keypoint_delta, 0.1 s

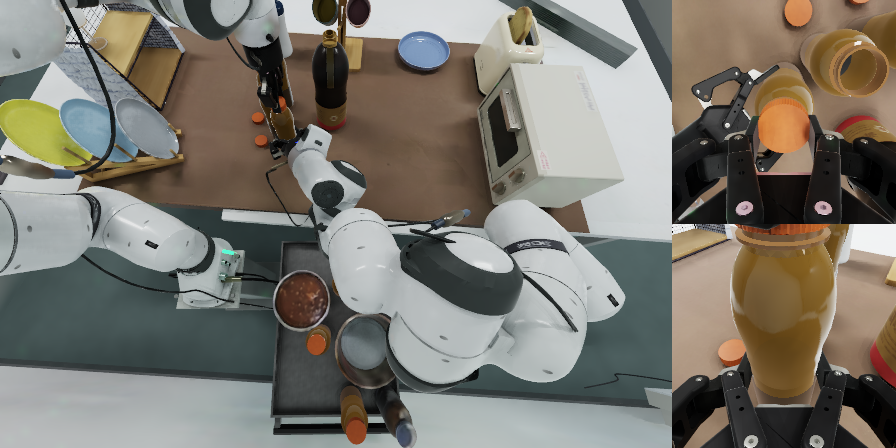R -151 618 499, -41 42 81, 89 0 45, 61. L -149 495 498, 0 100 0, 11 0 99, 42. Camera 702, 0 95 32, 100 0 0

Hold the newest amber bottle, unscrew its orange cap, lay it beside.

R500504497537500518465500481 L499498496487500460507500541
